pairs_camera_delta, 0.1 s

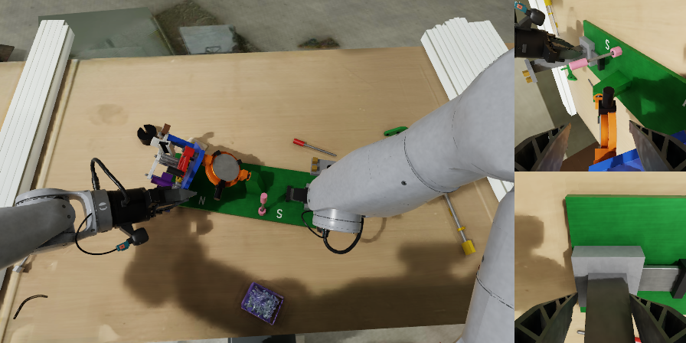R 155 62 758, 6 5 100, -99 -15 7, 41. L -148 48 658, 82 -13 55, -49 31 81, 49. Camera 757, 0 -46 -89

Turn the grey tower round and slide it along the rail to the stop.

R: position x=+4 y=+1 z=+0 rotation rx=+0.0 ry=+0.2 rz=+0.2 grip=-1 | L: position x=+0 y=+0 z=+0 grip=+1
